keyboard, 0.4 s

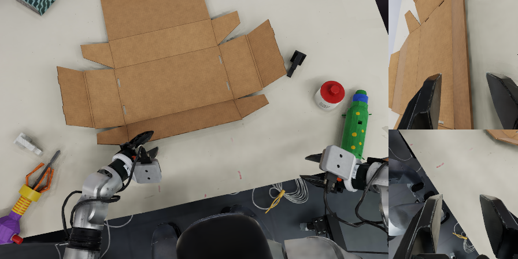R 237 802 146, -70 66 27, 36 0 93, 36. L -97 879 221, 57 47 67, 17 74 -65, 42. Camera 933, 0 96 27, 100 0 0

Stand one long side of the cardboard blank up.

R> x36 L> d6 f4 w8 x1
